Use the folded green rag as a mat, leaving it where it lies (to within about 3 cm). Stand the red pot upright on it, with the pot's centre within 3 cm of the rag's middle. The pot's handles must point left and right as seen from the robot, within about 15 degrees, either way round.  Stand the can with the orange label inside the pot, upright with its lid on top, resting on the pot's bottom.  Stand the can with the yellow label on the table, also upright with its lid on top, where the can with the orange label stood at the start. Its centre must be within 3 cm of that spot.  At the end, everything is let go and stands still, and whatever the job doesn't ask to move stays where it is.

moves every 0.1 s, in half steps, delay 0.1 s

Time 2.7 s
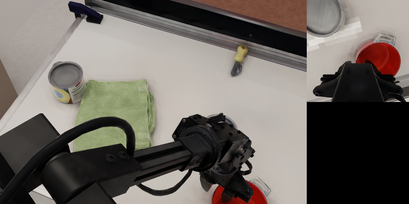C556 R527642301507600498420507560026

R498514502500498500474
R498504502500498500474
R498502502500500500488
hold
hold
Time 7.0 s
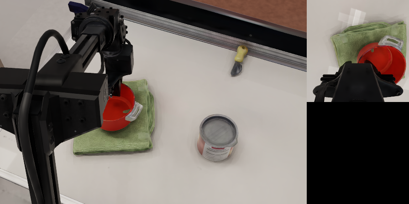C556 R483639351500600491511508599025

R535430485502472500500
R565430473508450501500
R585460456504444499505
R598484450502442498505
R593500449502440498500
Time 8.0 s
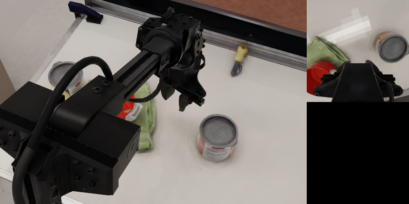C556 R515628335501600500419501559029

R554528466500474498500
R528532478498492500500
R512524488
R505520493
R503510494
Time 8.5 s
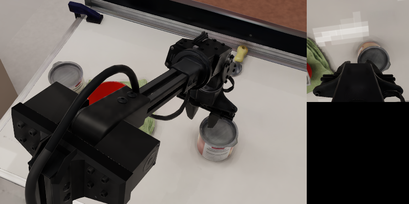C556 R522633331503600502413501549029

R503506492
R503504494
R503504494
R503504494
R503504494
R503502496
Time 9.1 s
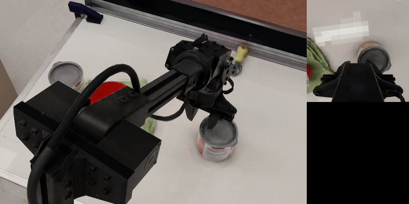C556 R522633331502600502412501548029

R505500497
hold
hold
hold
hold
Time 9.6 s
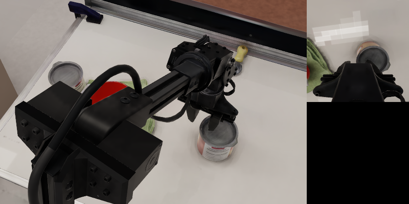C556 R522633331502600502412501548029

R502514500
R502528498
R500528498
R500520498
R500510500500500502470
R500504500500500502470
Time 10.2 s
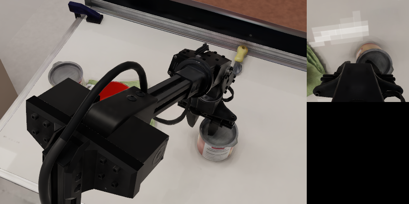C556 R524638330503600502413501548016

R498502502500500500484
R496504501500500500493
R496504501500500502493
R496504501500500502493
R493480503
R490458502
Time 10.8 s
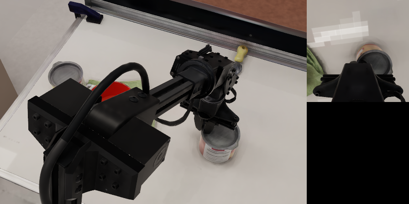C556 R524638330502600502413501549008

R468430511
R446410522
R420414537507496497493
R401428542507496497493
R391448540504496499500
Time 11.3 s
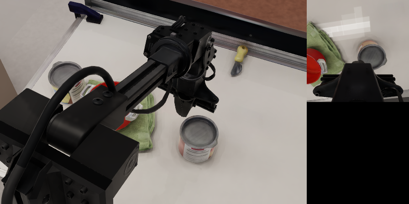C556 R508625333500600498413501550000

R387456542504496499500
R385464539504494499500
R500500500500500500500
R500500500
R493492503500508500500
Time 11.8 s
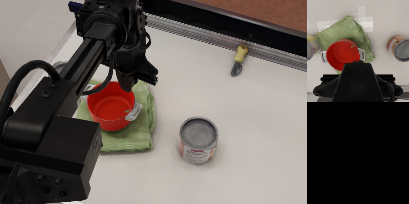C556 R495620338500600498414501551000

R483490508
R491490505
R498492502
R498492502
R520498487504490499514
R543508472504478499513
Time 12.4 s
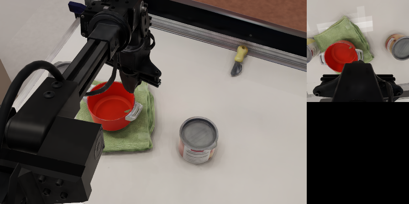C556 R492620339500600498411501546003

R569524456504464499528
R591532445504454499520
R580534449502464498510
R562534461504476499500
R534530479504486499500
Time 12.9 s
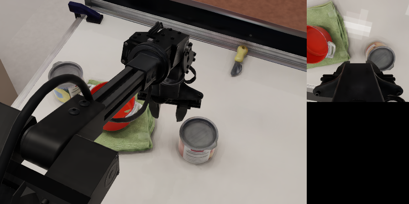C556 R509628328501600502401501510031

R516530488
R505520497
R503516496
R505508497
R503504496
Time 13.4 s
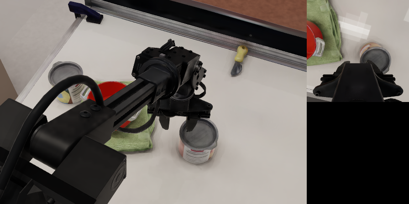C556 R511632327502600503400502509031

hold
hold
hold
hold
hold
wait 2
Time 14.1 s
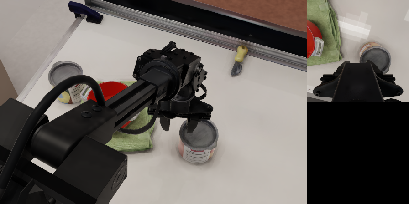C556 R511632327502600503400501510031

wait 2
R508518499498500500495
R514536498498500500495
R509538495
R503530496
R500514498498500502473
R500504500498500502473
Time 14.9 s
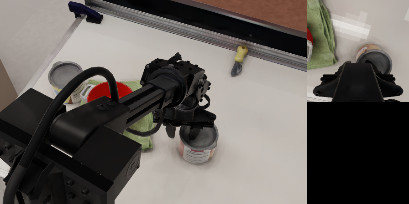C556 R514638327502600504401502510013

R496506499498500502487
R496506499498500500493
R496506499498500500493
R496506499498498502493
R498504500
R498504498
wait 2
R500480500
R500458498
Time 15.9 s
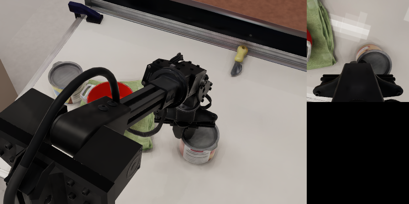C556 R514638327502600503401501510008

R496426512
R494398523
R483394556509500493493
R467402582509500493493
R446426589509496495493
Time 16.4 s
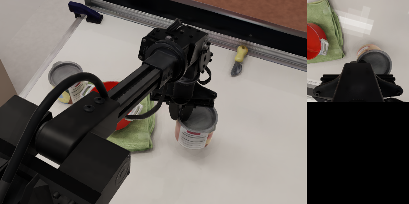C556 R510623331498600498401498513008

R432442589509496497493
R412460562504494499493
R397466541505494497493
R390476508505496497493
R389484487506496499493
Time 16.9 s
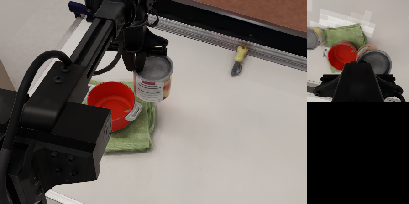C556 R488615346499600499401499512008

R410502478504496499493
R436514482506496499493
R465518489506498499493
R489514494
R498502500
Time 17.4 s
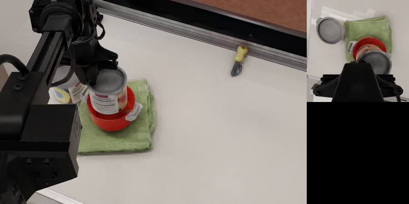C556 R474621342499600499401499510008

R498496500
R499492504
R498490502
R498488502
R498486502
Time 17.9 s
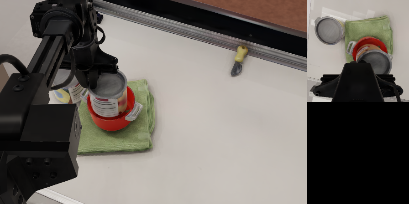C556 R474622342499600499401499511008

R499486504
R499486504
R498490502
R500492502
R500494502
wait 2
R501516504
R501536508
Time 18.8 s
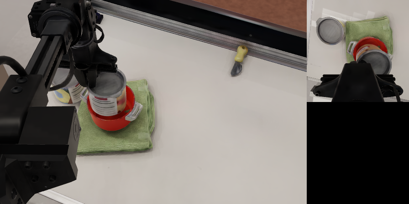C556 R474621343499600503401499510008

R499550504
R501560496
R499550494
R499534494
R498518498
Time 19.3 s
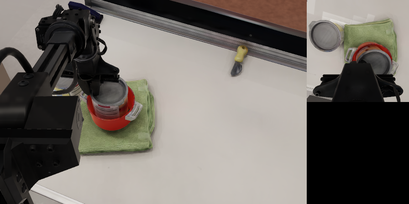C556 R474630344500600504401499511008

R501512496
R500508498
R500508498
R501506496
R501506496
R500504498
R498504498
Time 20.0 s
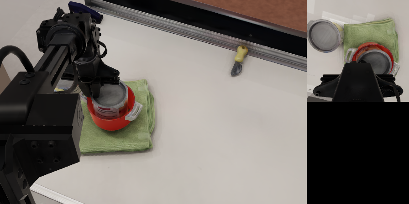C556 R474631344500600503401500511008

hold
hold
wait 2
R500500500500498500519
R500498500500500500519
R500496500500500500514
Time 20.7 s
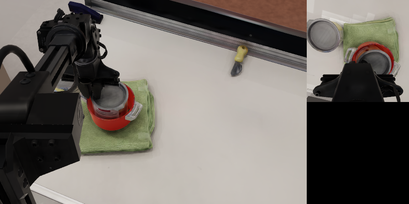C556 R474632343500600503401500511024

R500494500
R497472506
R494448511502498500500
R477466545502490498506
R462490575504482499506
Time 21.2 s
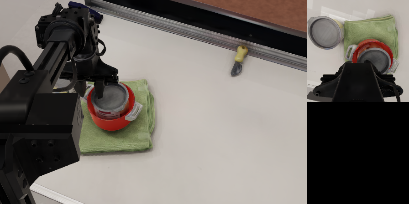C556 R472626346500600502400499509027

R460516575504482501500
R467534560498484500500
R480530537498490500500
R491526517
R497516506
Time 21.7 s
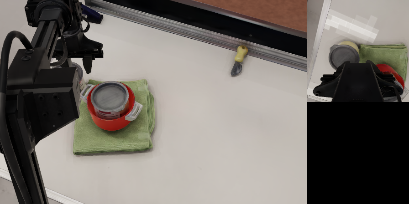C556 R465633358500600500400500499030

R499510504
R499504504
hold
hold
hold
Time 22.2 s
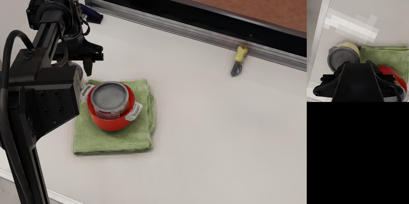C556 R465634358500600501400500499030

hold
R504512503502498498495
R508526501502500500495
R508528499
R507524497
R504514499498500498474
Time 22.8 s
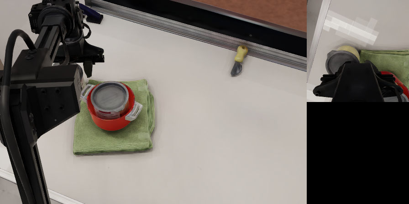C556 R465638359500600504400500497026

R504506499498500500474
R505502497498500500488
R505502497500502500493
R503504496498502500493
R505502497498500500493
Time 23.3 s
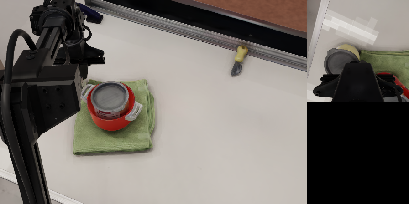C556 R465638360500600503400500497008

R502476498
R502452498
R516430513
R532416529
R574438547508502499493
R610470551506504499493
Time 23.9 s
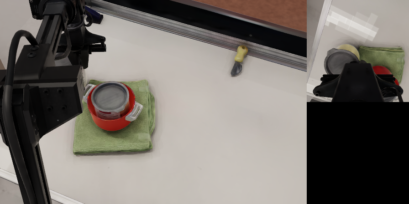C556 R468628361500600500400499494008

R631490528504506499493
R635508502500506498493
R628504471500506498493
R623500452
R612504430
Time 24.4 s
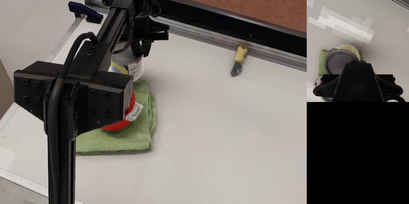C556 R500629361499600500400499495008

R605496421
R598494414
R595496409
R591498404
R589498406502506498493
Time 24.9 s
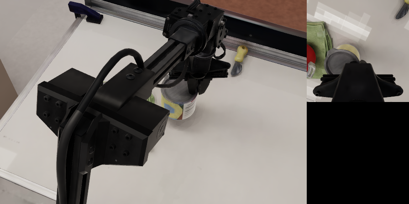C556 R524630340500600501400500495008

R577514418500506498493
R563528431500506498493
R534532461
R514532486
R505522497
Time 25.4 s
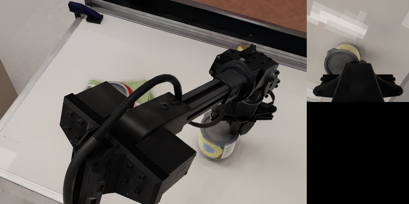C556 R537636327502600503400502498008

R500518498
R500506500
hold
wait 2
R502500500502500500519
R500498500500500500519
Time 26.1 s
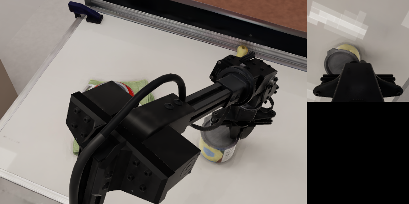C556 R537638327501600502400501498009

R500496500500500500514
R498494500
R500470500500500500507
R500448500500500500507
R491436491502500498528
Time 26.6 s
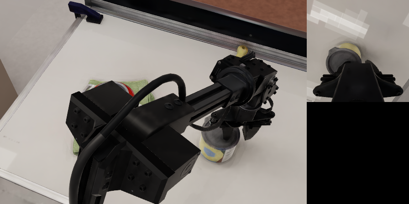C556 R536636325498600499400498497031

R484424483505500497525
R483444481503500496513
R485468482
R490486486
R497492493
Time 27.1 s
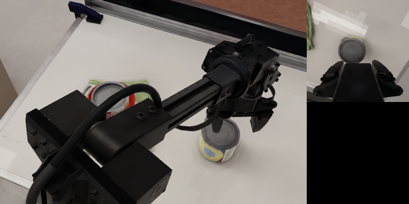C556 R533625323501600502400501497055

R498492498
R498494498
R501494496
R501494496
R498494498
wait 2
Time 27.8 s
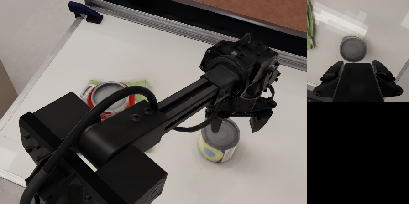C556 R533624323501600503400501497055

hold
hold
hold
hold
hold
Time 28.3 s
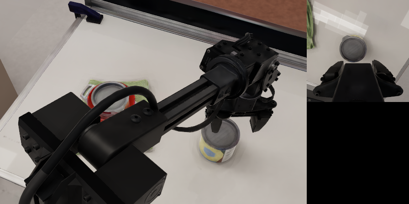C556 R533624323501600502400501497055

hold
hold
hold
hold
hold
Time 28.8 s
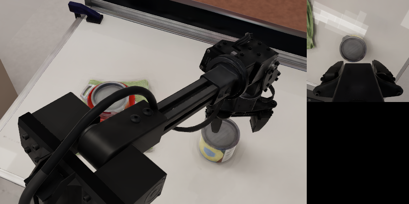C556 R533624323501600502400502497055

hold
hold
hold
hold
hold
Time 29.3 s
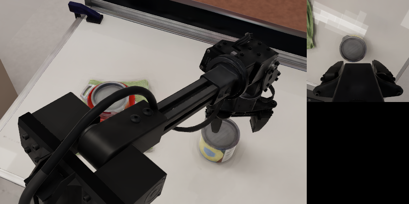C556 R533624323501600502400502497055

done
